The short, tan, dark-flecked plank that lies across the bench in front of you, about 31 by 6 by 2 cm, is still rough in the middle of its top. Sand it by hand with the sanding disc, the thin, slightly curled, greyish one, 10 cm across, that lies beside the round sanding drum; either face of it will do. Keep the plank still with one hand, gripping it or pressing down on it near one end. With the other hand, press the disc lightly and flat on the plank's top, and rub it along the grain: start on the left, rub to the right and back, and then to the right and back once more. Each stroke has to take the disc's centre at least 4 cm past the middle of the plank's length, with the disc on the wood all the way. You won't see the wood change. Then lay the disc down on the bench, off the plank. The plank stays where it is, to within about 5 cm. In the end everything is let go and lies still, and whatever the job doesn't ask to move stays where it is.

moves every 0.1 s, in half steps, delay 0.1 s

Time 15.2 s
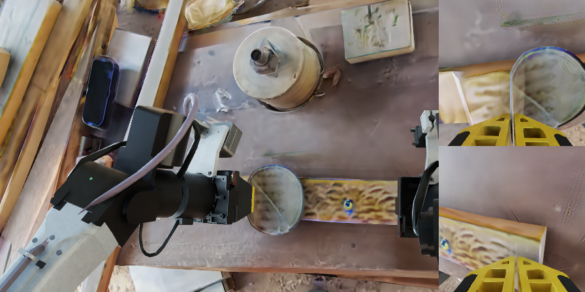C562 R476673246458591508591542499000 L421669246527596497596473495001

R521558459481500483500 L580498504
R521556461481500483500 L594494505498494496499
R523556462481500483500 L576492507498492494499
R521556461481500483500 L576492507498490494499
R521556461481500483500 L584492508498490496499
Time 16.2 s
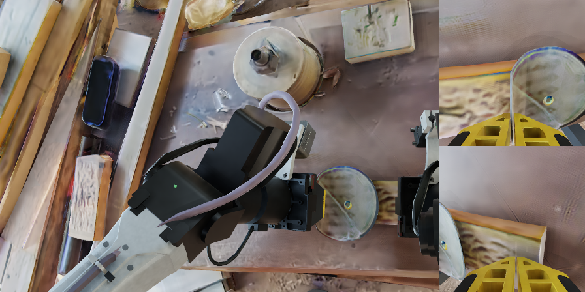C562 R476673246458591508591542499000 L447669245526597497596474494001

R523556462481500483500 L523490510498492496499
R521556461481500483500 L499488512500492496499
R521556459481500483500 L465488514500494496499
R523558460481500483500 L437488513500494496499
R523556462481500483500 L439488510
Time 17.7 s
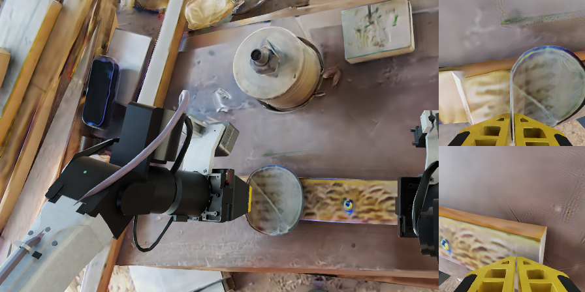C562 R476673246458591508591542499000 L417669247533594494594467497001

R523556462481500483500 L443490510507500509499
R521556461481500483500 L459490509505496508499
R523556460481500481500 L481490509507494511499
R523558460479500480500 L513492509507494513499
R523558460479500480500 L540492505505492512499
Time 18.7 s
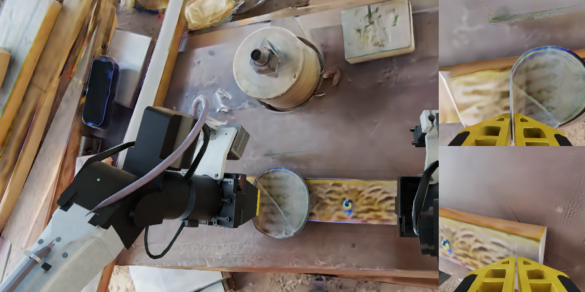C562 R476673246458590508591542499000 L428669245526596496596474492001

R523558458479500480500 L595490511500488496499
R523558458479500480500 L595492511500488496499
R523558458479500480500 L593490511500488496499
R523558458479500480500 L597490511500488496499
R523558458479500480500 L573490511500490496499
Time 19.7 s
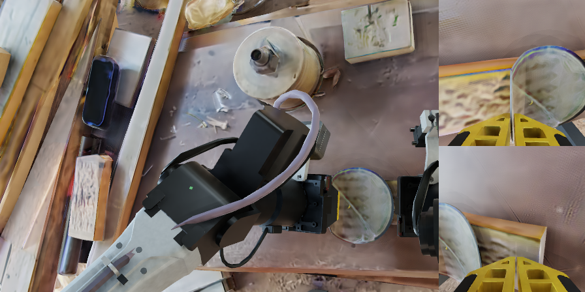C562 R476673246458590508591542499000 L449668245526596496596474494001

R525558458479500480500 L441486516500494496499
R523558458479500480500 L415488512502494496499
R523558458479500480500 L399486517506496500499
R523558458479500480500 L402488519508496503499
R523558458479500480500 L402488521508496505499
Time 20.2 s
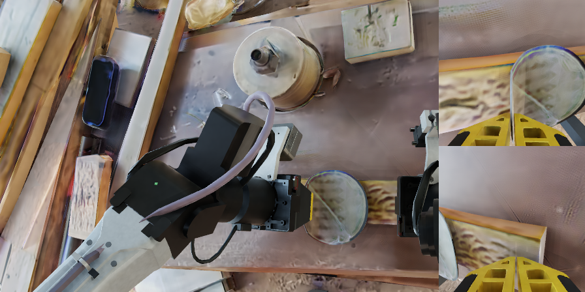C562 R476673246458590508591542499000 L437668245531595493595469496001

R523558458479500480500 L400488519508496505499
R525558458479500480500 L403488517508496507499
R523558458479500480500 L427490515508498507499
R523558458479500480500 L437490513508498507499
R523558458479500480500 L439490514508498507499
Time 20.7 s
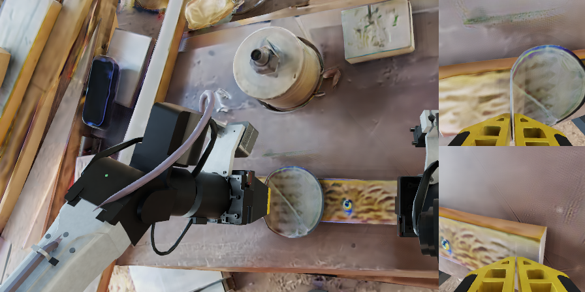C562 R476673246458590508591542499000 L426669246533594493594467496001

R525558458479500480500 L435490513507496509499
R523558458479500480500 L439490514507496509499
R523558458479500480500 L445490512507496511499
R525558458479500480500 L449490512507494511499
R525558458479500480500 L451490511507494511499
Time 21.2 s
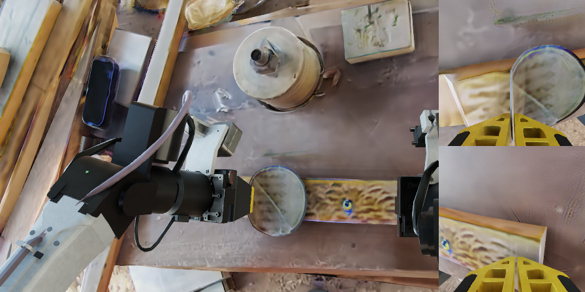C562 R476673246458590508591542499000 L420669246533594493594466495001

R523558458479500480500 L449490510507494511499
R523558458479500480500 L449492510507492511499
R523558458479500480500 L451492511507492511499
R523558458479500480500 L457492511505492510499
R523558458479500480500 L463492511505494512499
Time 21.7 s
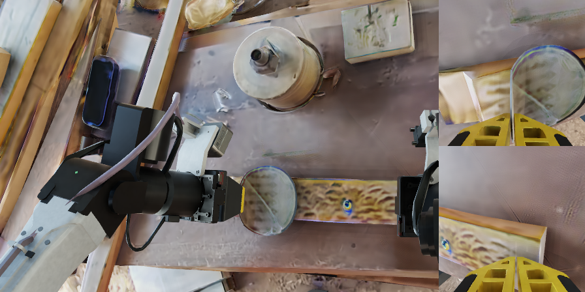C562 R476673246458590508591542499000 L417669246534594494594466495001

R523558458479500480500 L465492512505494512499
R525558458479500480500 L465494512505492512499
R525558458479500480500 L500500500500500500499
R523558458479500480500
R523558458479500480500
R523558458479500480500
R525558458479500480500
R523558458479500480500
R523558458479500480500
R525558458479500480500
R523558458479500480500
R523558458479500480500
R523558458479500480500
R523558458479500480500
R525558458479500480500 L496478502500492498499
R525558458479500480500 L492456503502482498499
R523558458479500480500 L485438511504468494499
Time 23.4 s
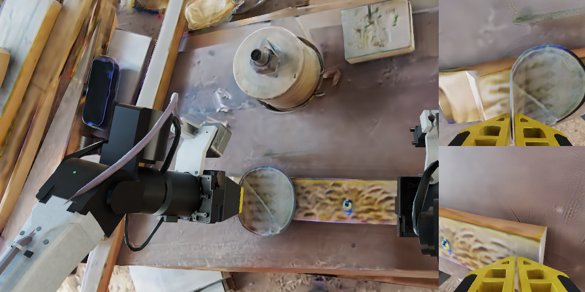C562 R476673246458590508591542499000 L416668245534594492594466496001

R523558458479500480500 L482426529509456493499
R525558458479500480500 L473432546511448491499
R525558458479500480500 L470436558513446489499
R523558458479500480500 L467446568513446487499
R523558458479500480500 L468450576517446485499
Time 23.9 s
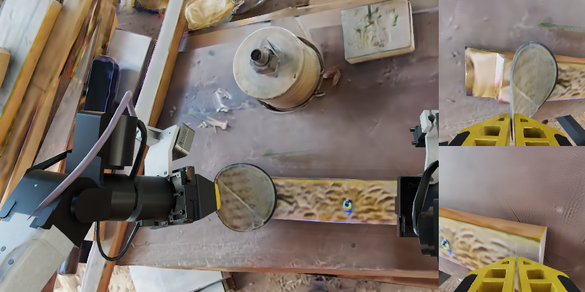C562 R476673246458590508591542499000 L409662249535594503590465525001

R525558458479500480500 L470456582517446485499
R525558458479500480500 L470460582517446485499
R523558458479500480500 L470468580515446485499
R523558458479500480500 L468476578515446483499
R525558458479500480500 L471494570511446483499
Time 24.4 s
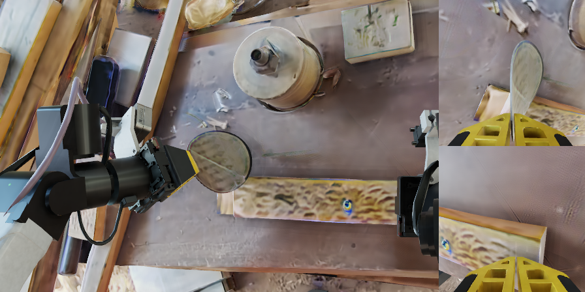C562 R476673246458590508591542499000 L402660260535591521578459547001

R525558458479500480500 L472512558507446482499
R523558458479500480500 L481532535501458484499
R525558458479500480500 L489538517497468488499
R523558458479500480500 L493534514499478490499
R523558458479500480500 L495526516501482492499
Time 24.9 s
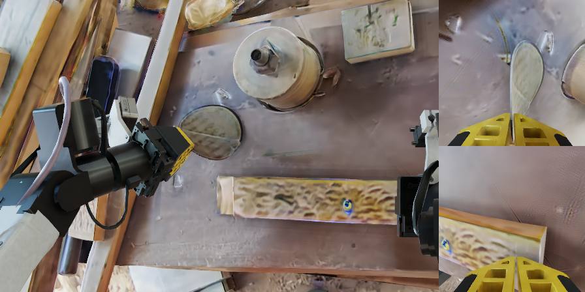C562 R476673246458590508591542499000 L398667267534589532564454562001

R523558458479500480500 L495512516500488494499
R525558458479500480500 L495508512502490494499
R523558458479500480500 L495506514504492496499
R523558458479500480500 L497510512502494496499
R525558458479500480500 L497510512502494496499
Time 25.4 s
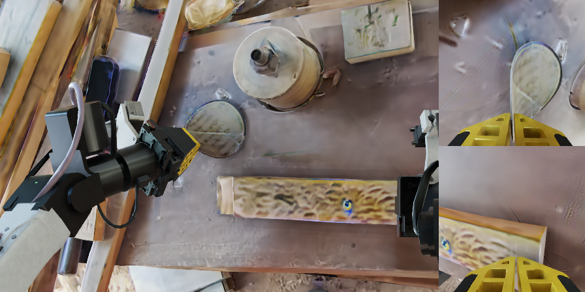C562 R476673246458590508591542499000 L398672267534588533561453564001

R525558458479500480500 L497512512502494496499
R523558458479500480500 L497512512502494496499
R523558458479500480500 L497508512502496496499
R525558458479500480500 L497502510502496496499
R525558458479500480500 L497498512502496496499
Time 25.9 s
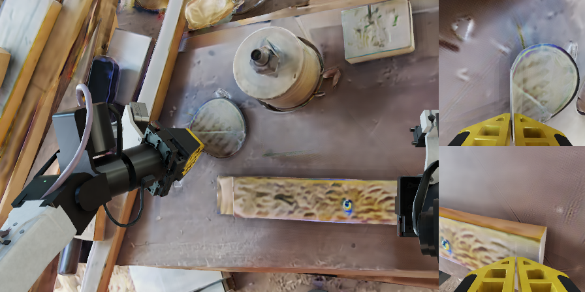C562 R476673246458590508591543499000 L398674267534588533561453564001

R523558458479500480500 L497498512502496496499
R523558458479500480500 L497498512502496496499
R525558458479500480500 L497498512502496496499
R525558458479500480500 L497498510
R523558458479500480500 L499498508
R525558458479500480500 L498498506
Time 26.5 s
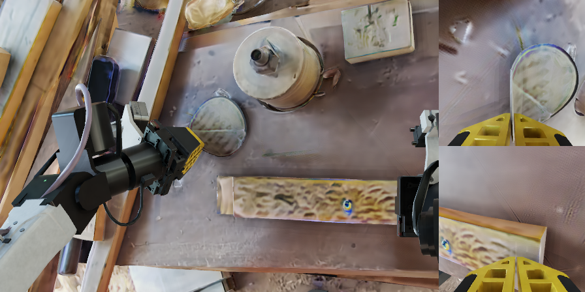C562 R476673246458590508591543499000 L398674268535588533559452564001

R525558458479500480500 L498498504
R525558458479500480500 L498498504
R523558458479500480500 L498498504
R523558458479500480500 L498498504
R523558458479500480500 L498496504
R525558458479500480500 L500496504
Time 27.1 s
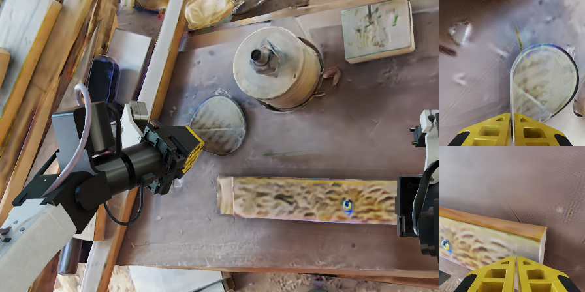C562 R476673246458590508591543499000 L398674268535587534559451565001

R525558458479500480500 L500496504
R523558458479500480500 L500496504
R523558458479500480500 L500496504
R523558458479500480500
R525558458479500480500
R525558458479500480500
R525558458479500480500
R523558458479500480500
R525558458479500480500
R525558458479500480500
R523558458479500480500
R523558458479500480500
R525558458479500480500
R514536475479500480500 L500500498502500500514
R505514492479500480500 L500500498500500500513
R502506502483500481500 L500500498500500500509
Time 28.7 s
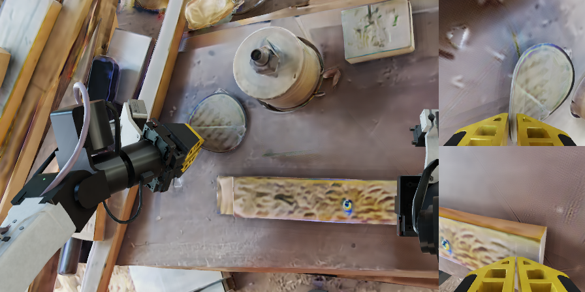C562 R476673246459591505591541498000 L397674269534588534559452565013

R504488502489500483514 L500498494500500500514
R508472501495502488507 L497496492500500500514
R514450503499502490517 L491490483500500500513
R515430511503504492513 L484484477502502498507
R519412519508504495529 L482456475504502498515
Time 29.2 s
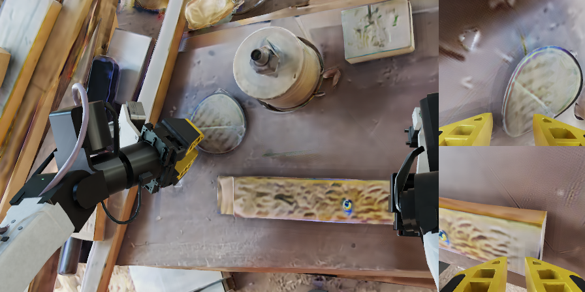C562 R476669243464593495593536495020 L395673268533588534557453567033

R520400524512502495521 L486434471504504498512
R521404522514502495527 L495406480506508498520
R521412520514502495518 L500384500512508499515
R517438515512500495509 L503404516516508499507
R513460513510500495500 L505438518516508499500
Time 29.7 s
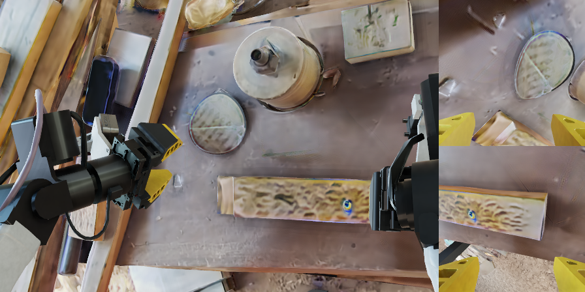C562 R478655245464593497593536496059 L392658264532589533557454568059

R511474511508500495500 L508474507510508497500
R511476509508500495500 L508486501506506496500
R511476509508502495500 L508486503506506496500
R511476509508502495500 L508486503506506496500
R510480507506502496500 L506486502506506498500
